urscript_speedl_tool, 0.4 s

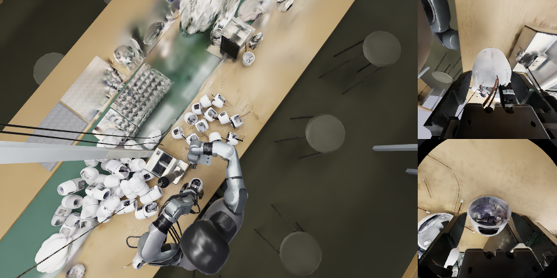R -75 952 -31, -4 99 -10, -24 -11 -97, 81. L -65 830 -165, 13 97 19, -91 4 41, 67. Camera 997, 0 100 8, 100 0 0

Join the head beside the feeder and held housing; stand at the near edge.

speedl(in_tool([0.001, -0.004, 0.013, 0.00, 0.00, -0.01]), a=5) # right
rq_move(133) # right
speedl(in_tool([0.000, 0.000, 0.000, 0.00, 0.00, 0.00]), a=5) # left
rq_move(172) # left
